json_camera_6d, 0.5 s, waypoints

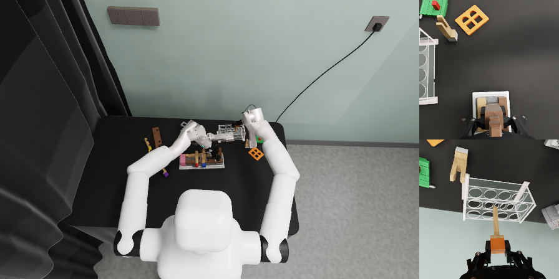R 161 -89 1408, -23 7 97, -94 24 -24, 22. L 51 84 1383, 48 44 76, 6 84 -53, 23. Camera 1309, 3 -53 -85
{"right": {"position": [0.161, -0.089, 1.408], "rotation": [0.249, 0.968, -0.012, -0.940, 0.239, -0.245], "gripper": 0.022}, "left": {"position": [0.051, 0.084, 1.383], "rotation": [0.877, -0.298, -0.378, 0.058, 0.845, -0.532], "gripper": 0.023}}

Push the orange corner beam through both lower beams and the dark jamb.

{"right": {"position": [0.178, -0.086, 1.331], "rotation": [-0.069, 0.986, -0.152, -0.755, -0.151, -0.638], "gripper": 0.000}, "left": {"position": [0.052, 0.084, 1.383], "rotation": [0.877, -0.298, -0.376, 0.059, 0.844, -0.533], "gripper": 0.020}}
